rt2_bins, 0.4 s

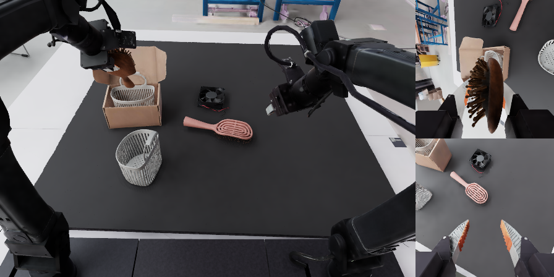R 336 -194 204, 50 23 -83, 40 -91 0, 57. L 431 224 280, 64 -20 -74, -76 -8 -64, 42. Camera -206 0 627, 71 -2 -70, -1 -100 2

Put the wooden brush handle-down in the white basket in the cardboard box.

0 128 128 128 128 128 128 92 140 128 93 126 128 128 255
